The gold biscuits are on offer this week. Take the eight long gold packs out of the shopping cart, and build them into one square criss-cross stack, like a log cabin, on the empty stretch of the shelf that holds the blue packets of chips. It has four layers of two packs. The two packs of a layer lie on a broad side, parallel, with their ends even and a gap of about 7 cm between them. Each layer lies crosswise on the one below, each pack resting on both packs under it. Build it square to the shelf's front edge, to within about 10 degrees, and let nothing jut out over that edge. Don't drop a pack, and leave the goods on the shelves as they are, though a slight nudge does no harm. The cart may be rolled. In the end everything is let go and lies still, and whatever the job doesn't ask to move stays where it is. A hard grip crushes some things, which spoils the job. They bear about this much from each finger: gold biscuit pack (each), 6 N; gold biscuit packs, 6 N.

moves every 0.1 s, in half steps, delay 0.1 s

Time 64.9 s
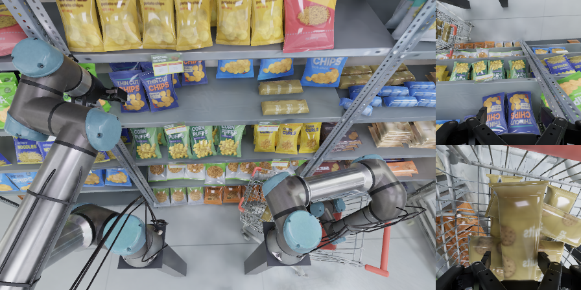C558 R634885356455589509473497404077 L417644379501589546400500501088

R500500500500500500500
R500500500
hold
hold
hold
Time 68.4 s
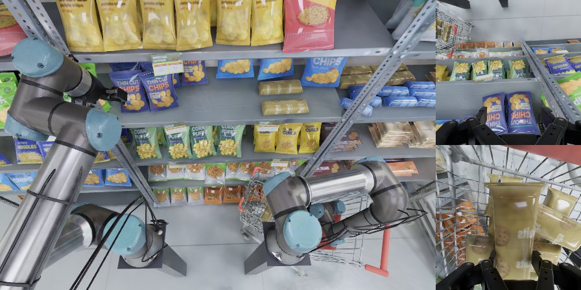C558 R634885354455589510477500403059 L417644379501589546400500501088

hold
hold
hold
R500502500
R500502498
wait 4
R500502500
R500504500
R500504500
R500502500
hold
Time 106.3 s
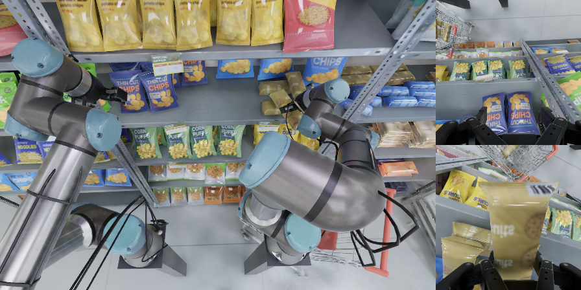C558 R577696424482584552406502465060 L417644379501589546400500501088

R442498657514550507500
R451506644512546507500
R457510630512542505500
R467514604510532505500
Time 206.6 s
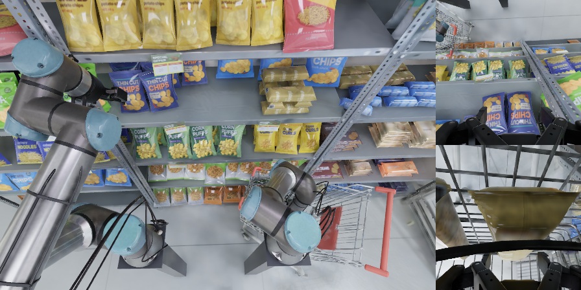C558 R641904358571566477533498594077 L417644379501589546400500501088

R498504502500500500482
R500502500500500500487
R500502500500500500494
hold
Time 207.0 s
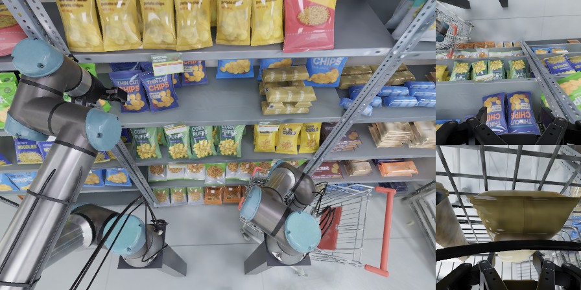C558 R641905359571566477533498594059 L417644379501589546400500501088

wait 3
R500504500
R498506500
R498506500
R498504500
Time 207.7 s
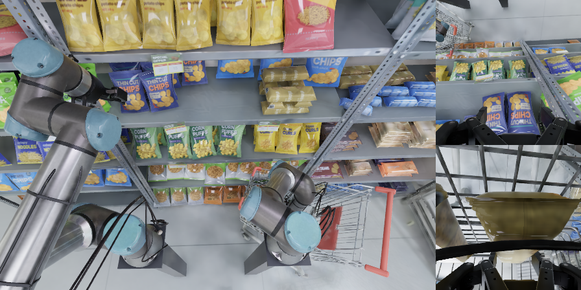C558 R641906359571566477533498594060 L417644379501589546400500501088

hold
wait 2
R500506500
R500512502
R500512502
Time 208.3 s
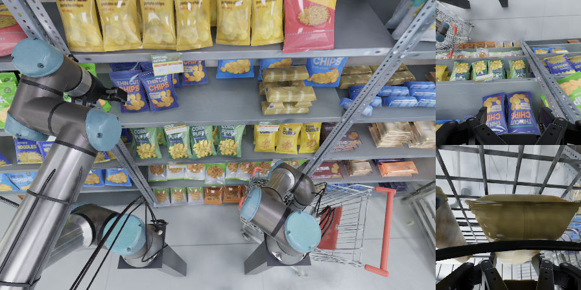C558 R641906359571566477533498594060 L417644379501589546400500501088

R500510502
R500506502
hold
hold
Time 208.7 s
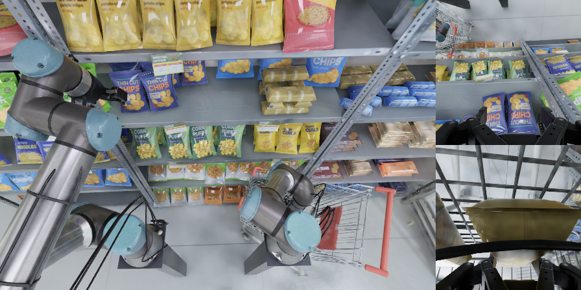C558 R641908359571566476533498594060 L417644379501589546400500501088

hold
hold
hold
R500500500
R500504500
R500504500
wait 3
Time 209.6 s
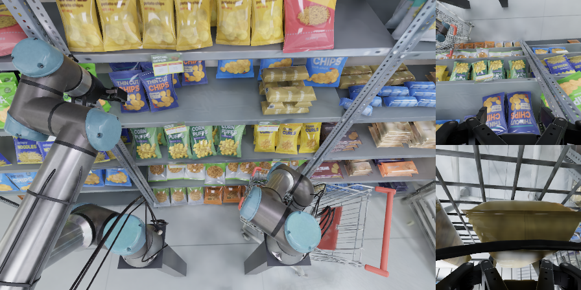C558 R641908359571566477533498594060 L417644379501589546400500501088

hold
R498504500
R498506500
R498506500
R498504500
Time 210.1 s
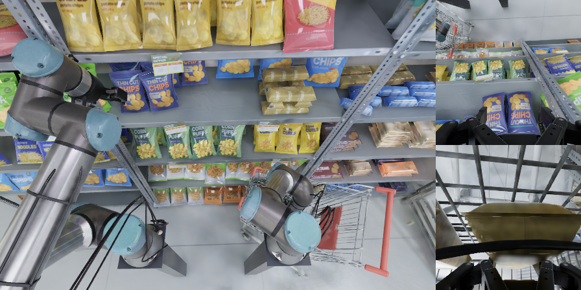C558 R641909359571566477533498594060 L417644379501589546400500501088

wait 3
R500502500
R500504500
hold
hold
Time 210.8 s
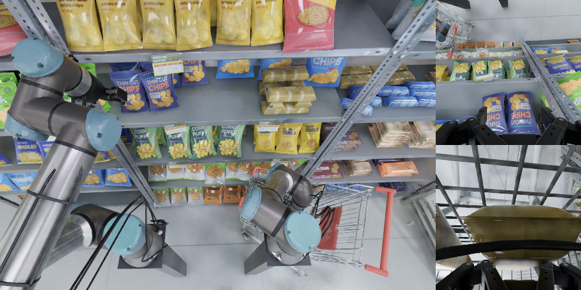C558 R641909359571566477533498594060 L417644379501589546400500501088

hold
hold
hold
R500496500500500500512
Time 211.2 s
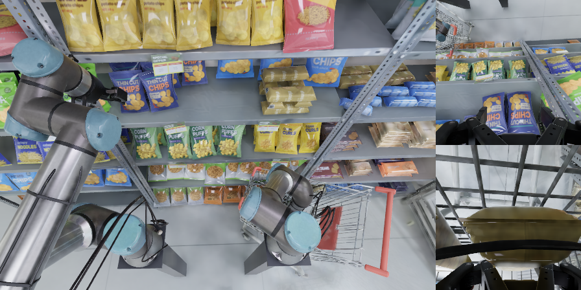C558 R641909359571566477533498594060 L417644379501589546400500501088

R500492500500500500512
R500492500500500500512
R502492500500500500512
R504494504500500500507
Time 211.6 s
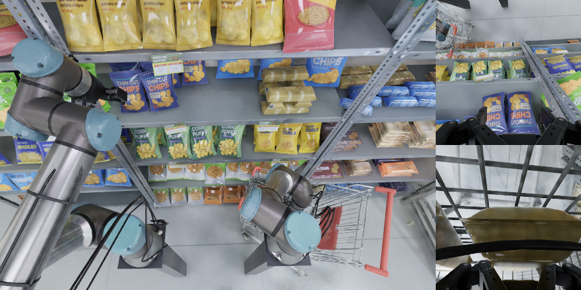C558 R640909358571566476533498594072 L417644379501589546400500501088

R504494504
R504496504
R504496504
R504496504
R502498502
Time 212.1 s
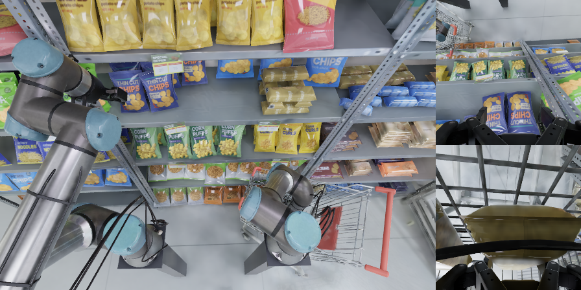C558 R641909359571566476533499594072 L417644379501589546400500501088

hold
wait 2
R500494498
R502486498
R502480498
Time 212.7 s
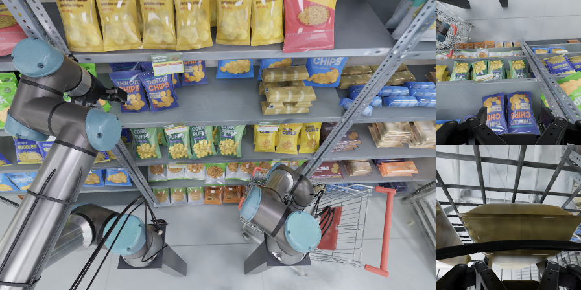C558 R641908359571566476533499594072 L417644379501589546400500501088

R504474498
R502478498502500498493
R502484500502500500493
R500492500502500500487
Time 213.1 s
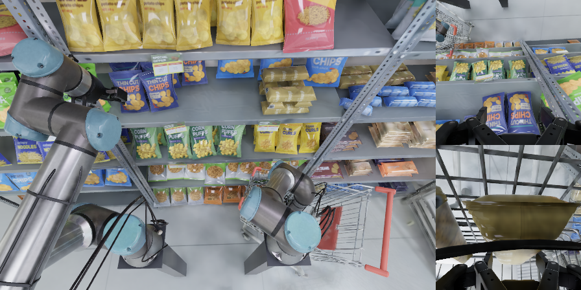C558 R641905359571566476533498594072 L417644379501589546400500501088

R500496500500500500487
R500498500500500500490
R500500500500500500494
hold
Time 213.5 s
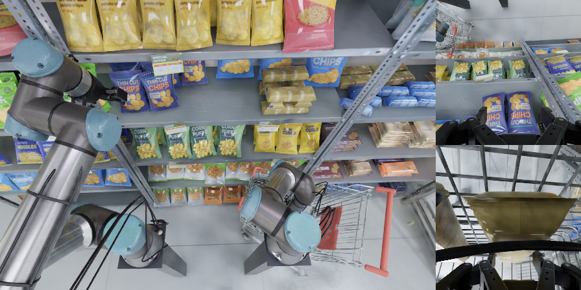C558 R641905359571566477533498594059 L417644379501589546400500501088

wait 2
R500504500
R500508500
R500508500
R498508498
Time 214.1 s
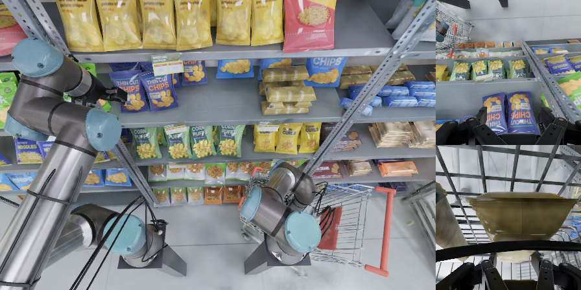C558 R642905359571566477533498594059 L417644379501589546400500501088

R496506498
R496504498
R496502498
R496502498
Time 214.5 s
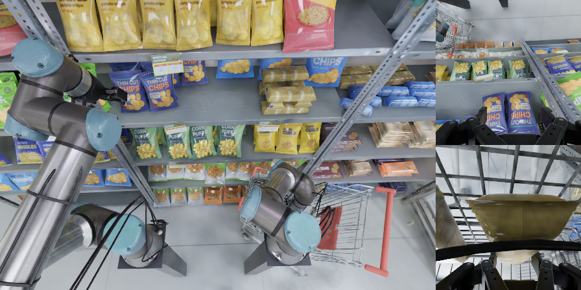C558 R641906359571566477533498594059 L417644379501589546400500501088

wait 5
R500502500
R500506500
R502506500
R502504500
